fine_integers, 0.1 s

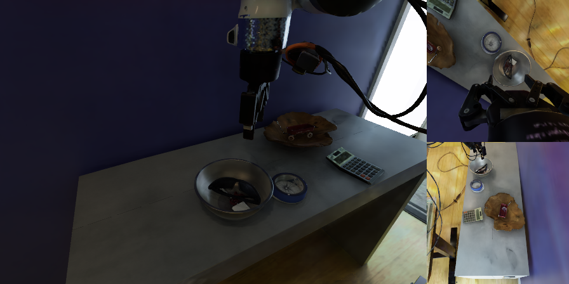R 449 477 212, 0 -1 -100, -58 81 0, 88. Camera 138 763 436, 74 -43 -53, -51 -86 -2
44875,47683,21159,9613,-29860,91,8752

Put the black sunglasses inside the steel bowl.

44962,47890,20976,9610,-29872,48,8816
